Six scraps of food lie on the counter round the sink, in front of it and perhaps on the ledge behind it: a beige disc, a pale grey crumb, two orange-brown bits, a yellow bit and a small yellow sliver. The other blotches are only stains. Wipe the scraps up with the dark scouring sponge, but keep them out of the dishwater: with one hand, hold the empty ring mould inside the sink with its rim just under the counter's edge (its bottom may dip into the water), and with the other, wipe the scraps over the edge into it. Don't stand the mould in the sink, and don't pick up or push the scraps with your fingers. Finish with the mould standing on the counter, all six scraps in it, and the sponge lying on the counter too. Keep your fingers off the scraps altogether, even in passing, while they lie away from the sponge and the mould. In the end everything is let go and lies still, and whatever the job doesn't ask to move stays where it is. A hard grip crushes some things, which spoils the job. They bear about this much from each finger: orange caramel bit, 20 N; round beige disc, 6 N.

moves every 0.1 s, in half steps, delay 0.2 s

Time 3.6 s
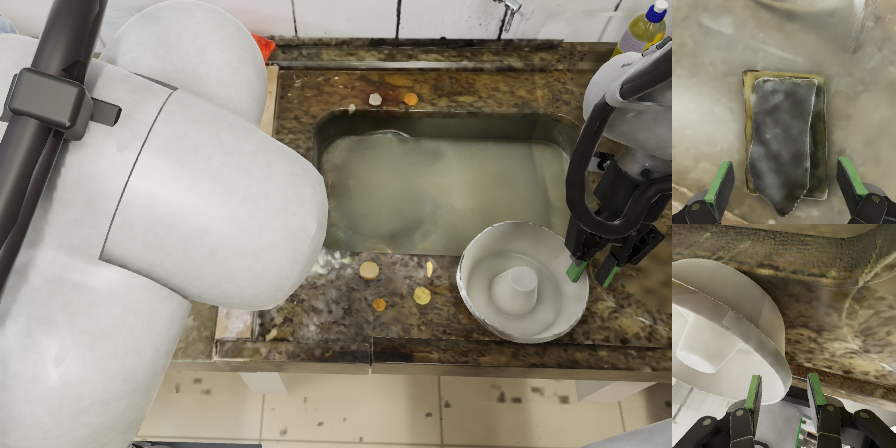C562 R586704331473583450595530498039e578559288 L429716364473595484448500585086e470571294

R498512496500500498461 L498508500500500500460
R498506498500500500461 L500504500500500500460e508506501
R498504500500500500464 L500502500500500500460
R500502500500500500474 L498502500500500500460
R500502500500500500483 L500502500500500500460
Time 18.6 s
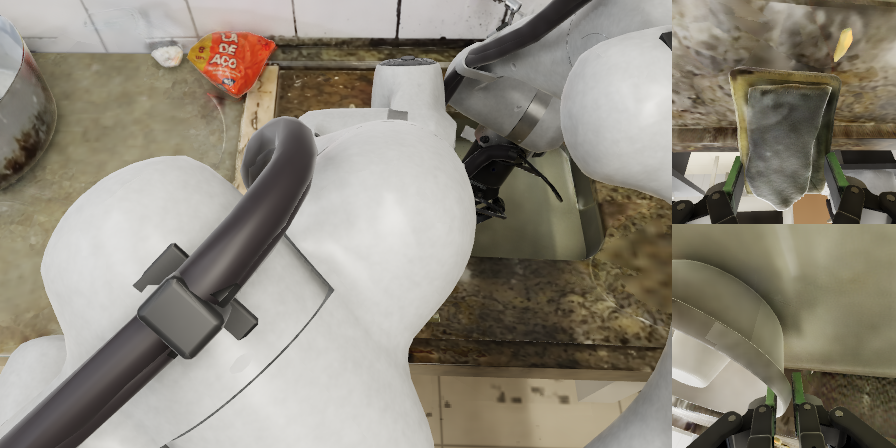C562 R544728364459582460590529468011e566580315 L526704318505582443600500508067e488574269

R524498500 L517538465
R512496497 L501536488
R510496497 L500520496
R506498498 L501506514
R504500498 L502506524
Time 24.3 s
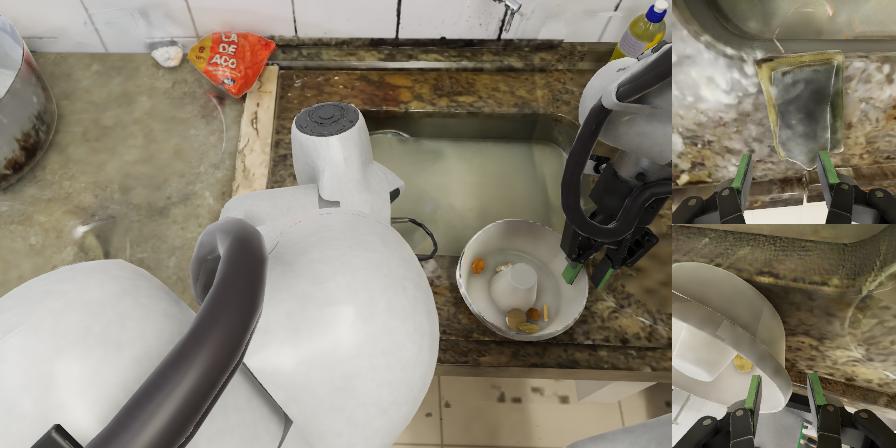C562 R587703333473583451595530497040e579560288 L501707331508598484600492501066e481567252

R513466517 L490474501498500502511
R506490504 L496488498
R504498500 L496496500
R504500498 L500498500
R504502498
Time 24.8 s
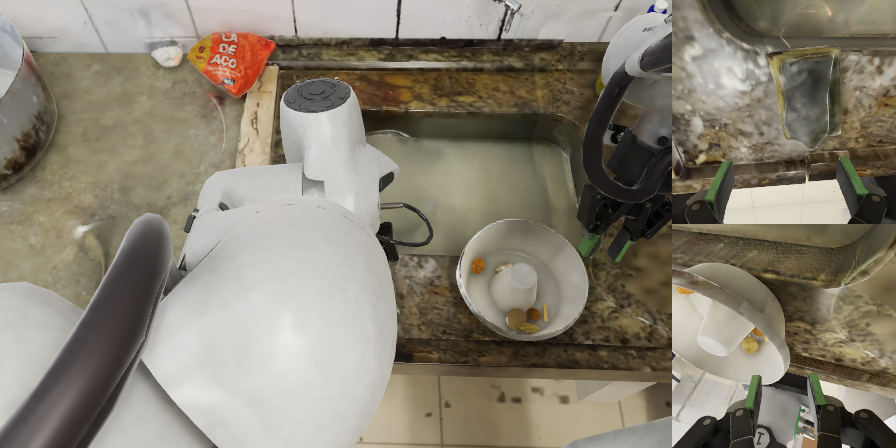C562 R589695338473583451595530497040e579558286 L499701331507598483600493501086e477564249

R504502498
R504502498
hold
hold
hold
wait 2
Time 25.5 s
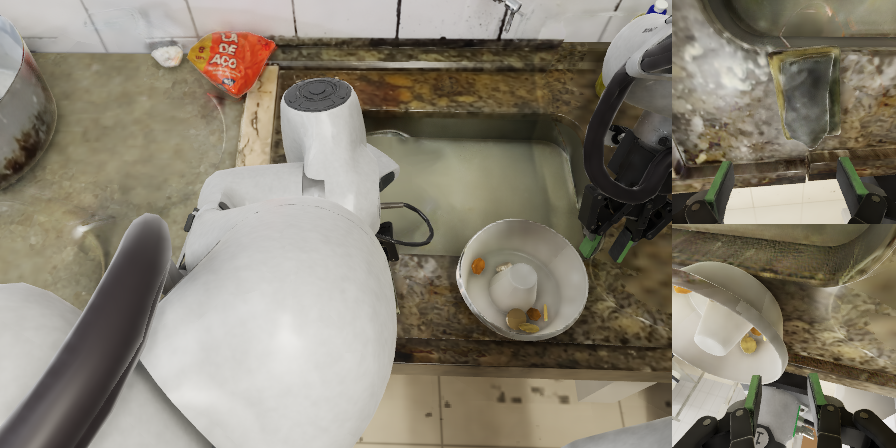C562 R590695337473582450595530497040e579558286 L499701331507598483600493501086e477564249

hold
hold
hold
hold
hold
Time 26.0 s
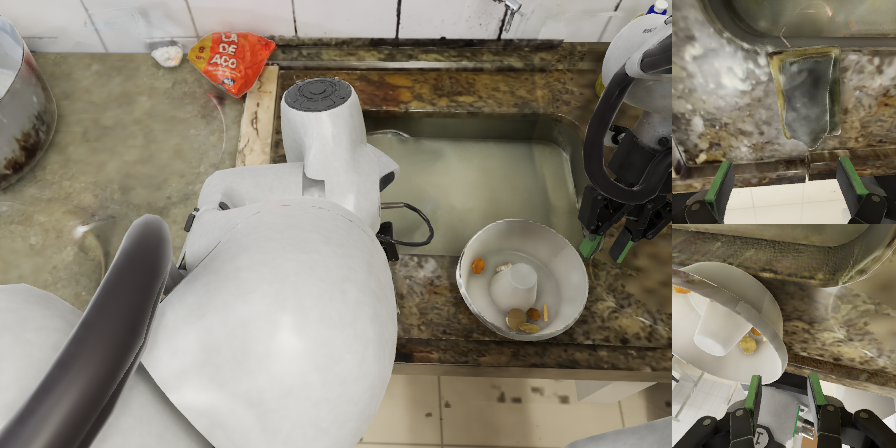C562 R590695337473583450595530497040e579558286 L499701331507598483600493501086e477564249

hold
hold
hold
hold
hold
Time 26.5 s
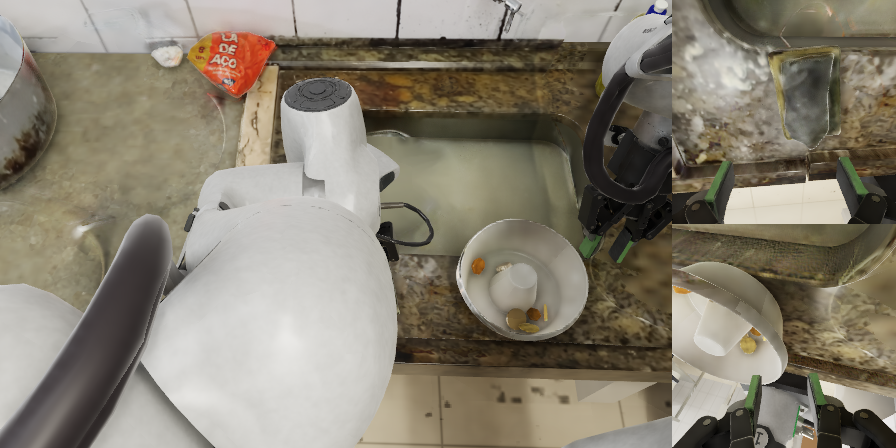C562 R590695337473583450595530497040e579558286 L499701331507598483600493501086e477564249

done
